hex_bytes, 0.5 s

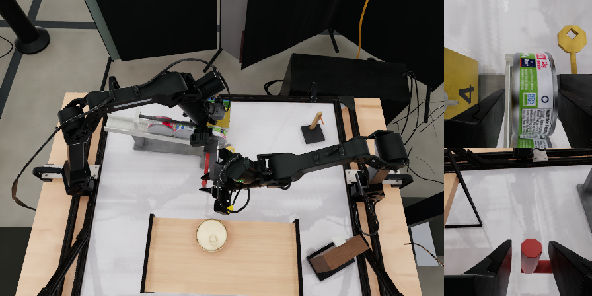R -38 892 278, -81 59 6, 8 1 100, 29. L -17 898 458, 39 92 -4, -8 0 -100, 38. Camera 1066, 1 92 40, 100 -1 0

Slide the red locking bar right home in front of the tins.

8037FD7FC800800800AE28018037FE7F48087FDFFF
